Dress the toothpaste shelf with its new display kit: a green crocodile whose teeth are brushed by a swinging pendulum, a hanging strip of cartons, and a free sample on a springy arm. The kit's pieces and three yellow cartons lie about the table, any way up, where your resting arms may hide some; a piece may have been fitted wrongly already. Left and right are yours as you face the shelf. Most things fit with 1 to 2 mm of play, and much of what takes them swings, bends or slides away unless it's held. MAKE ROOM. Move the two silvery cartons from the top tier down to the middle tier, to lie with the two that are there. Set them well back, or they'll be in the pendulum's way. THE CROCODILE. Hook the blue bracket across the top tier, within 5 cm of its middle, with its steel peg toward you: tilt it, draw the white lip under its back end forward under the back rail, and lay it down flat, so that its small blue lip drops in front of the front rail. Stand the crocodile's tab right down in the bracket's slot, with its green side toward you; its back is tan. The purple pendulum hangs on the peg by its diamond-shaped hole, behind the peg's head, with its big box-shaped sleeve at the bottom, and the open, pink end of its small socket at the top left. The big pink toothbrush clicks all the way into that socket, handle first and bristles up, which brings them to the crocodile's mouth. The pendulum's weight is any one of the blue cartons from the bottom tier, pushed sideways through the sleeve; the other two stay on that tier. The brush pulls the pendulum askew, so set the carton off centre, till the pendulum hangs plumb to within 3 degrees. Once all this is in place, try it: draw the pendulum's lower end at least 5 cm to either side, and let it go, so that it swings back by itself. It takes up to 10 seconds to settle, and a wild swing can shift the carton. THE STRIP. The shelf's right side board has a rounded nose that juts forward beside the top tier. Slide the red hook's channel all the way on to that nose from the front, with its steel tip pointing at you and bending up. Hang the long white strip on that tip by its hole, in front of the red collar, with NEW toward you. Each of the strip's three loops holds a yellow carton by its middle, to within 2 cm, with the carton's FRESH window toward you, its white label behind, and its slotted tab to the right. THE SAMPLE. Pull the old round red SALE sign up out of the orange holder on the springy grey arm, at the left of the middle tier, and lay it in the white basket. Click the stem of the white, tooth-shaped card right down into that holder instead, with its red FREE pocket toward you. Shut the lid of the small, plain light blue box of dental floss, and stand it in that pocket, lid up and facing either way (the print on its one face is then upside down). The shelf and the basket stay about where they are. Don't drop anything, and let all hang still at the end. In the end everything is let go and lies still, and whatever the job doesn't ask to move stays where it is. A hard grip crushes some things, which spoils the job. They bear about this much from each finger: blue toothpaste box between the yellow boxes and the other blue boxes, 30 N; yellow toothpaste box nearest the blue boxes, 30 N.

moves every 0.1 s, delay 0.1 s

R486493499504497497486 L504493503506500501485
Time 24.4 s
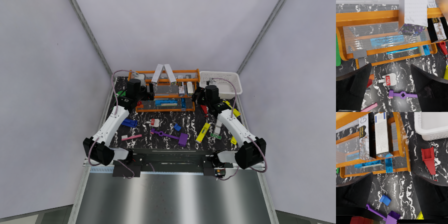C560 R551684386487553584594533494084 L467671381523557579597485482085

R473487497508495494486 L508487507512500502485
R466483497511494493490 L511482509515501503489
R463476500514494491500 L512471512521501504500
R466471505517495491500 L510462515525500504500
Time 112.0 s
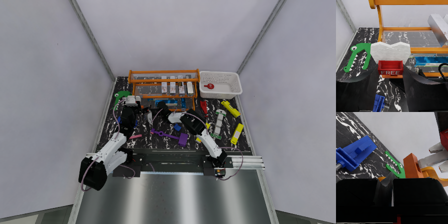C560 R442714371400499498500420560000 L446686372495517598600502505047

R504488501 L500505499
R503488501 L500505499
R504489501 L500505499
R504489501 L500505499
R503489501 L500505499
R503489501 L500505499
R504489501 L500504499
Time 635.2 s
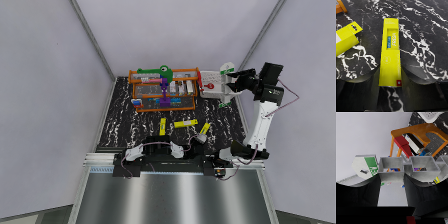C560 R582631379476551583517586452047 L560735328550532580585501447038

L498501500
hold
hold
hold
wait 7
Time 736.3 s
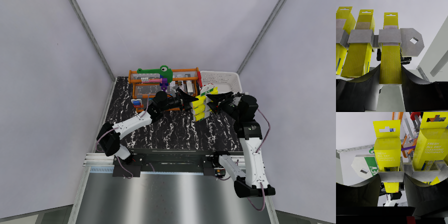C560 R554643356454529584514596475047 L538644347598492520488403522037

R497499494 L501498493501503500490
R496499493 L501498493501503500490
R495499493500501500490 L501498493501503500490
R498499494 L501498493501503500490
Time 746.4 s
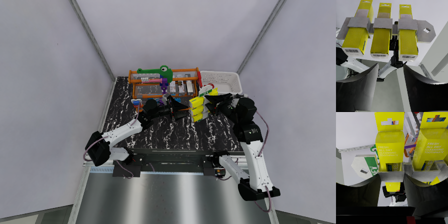C560 R551642353455527585512596476047 L525653339598496518492403525054

L503498499
L502499501
hold
L501501502
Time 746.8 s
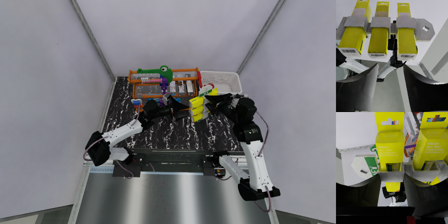C560 R551642353455527585512596476047 L525652338598495518490403524054

hold
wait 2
L504500503
L507500505
L510499505
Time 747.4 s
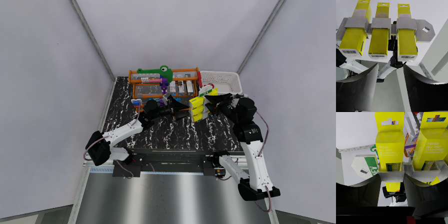C560 R551642353455527585512596476047 L526653339598495518491403524054

L511495505
L508489503503501498500
L504484502504500497500
L501482500504500497500
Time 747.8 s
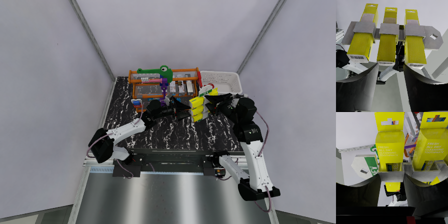C560 R551642353455527585512596476047 L529657340598498518493404526054

L500483500504500497500
L500483500504500497500
L501483500504500497500
L495483498504500497500
L491484497503500497500
L488484496503500497500
L488484495503500497500
L486486493503500498500
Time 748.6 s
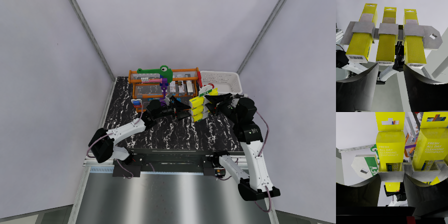C560 R551642353455527585512596476047 L528656340598497518493404526054

L486489493503500498500
L485492494
L485495495
L486495496
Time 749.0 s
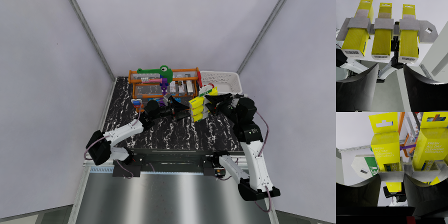C560 R551642353455527585512596476047 L526654338598495519491403524054

L489495497
L492495497
L493496497
L494497497
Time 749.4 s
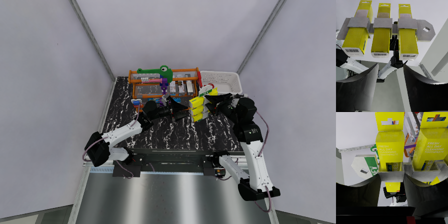C560 R551642353455527585512596476047 L524653338598495520490403524054

L494497497
L494496497
L494496497
L494496497
L494496497
L494496497
L494496498
L494497498
L496499498
L498502499
L499503499
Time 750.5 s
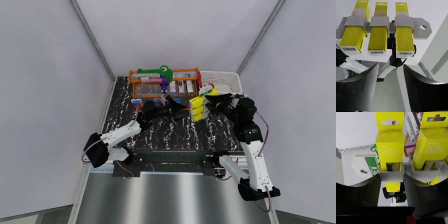C560 R551642353455527585512596476047 L523652338598493519489403522054

L499503499
L499503499
L499503499
L499503499
L499503500
L499502500
hold
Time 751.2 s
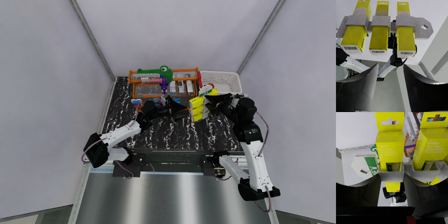C560 R551642353455527585512596476047 L523652338598494519490403523054

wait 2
L505500502
L509499503
L513499504
L515499505
L514496506
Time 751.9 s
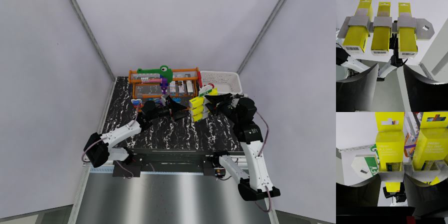C560 R551642353455527585512596476047 L523654338598496519491403524054

L514492505
L514489504502500498500
L515489505
L515491505
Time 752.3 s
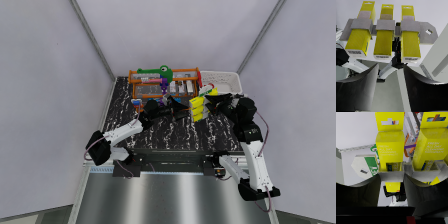C560 R551642353455527585512596476047 L526654339598497518492403525054

L513491504
L510491503502499498500
L508490503502499498500
L508489503502499497500
